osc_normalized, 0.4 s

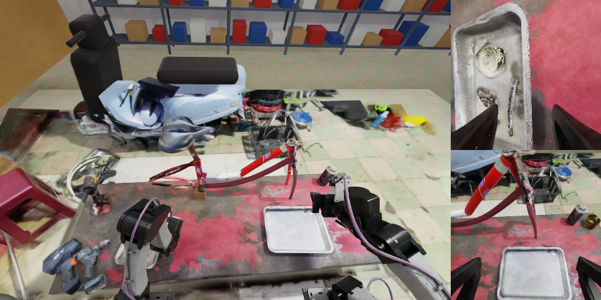R 277 -299 498, 83 -3 -56, -2 -100 3, 90. L 279 342 98, 46 35 -82, -16 -87 -46, 51. Camera -44 80 1101, 66 -4 -75, -3 -100 3

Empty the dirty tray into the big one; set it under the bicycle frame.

[0.000, 0.000, 0.000, 0.000, 0.000, 0.000, -1.00, -0.006, 0.000, -0.026, 0.009, 0.000, -0.007, -0.13]
